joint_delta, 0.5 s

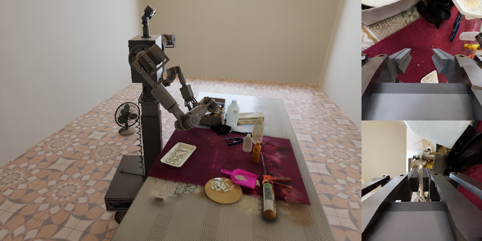R joints 129 -83 -124 -74 60 43 45, 531 95 212, 26 83 -50, 4 -53 -85, 7. L joints 83 101 -36 -120 13 100 -116, 366 119 181, 35 -31 -88, 65 -59 47, 45. Torso joints 91. Base. Camera 318 -1574 910, -3 90 -44, 100 3 0

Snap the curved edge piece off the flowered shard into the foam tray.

R500500500500500500500493 L500500500500500500500501 B502524527
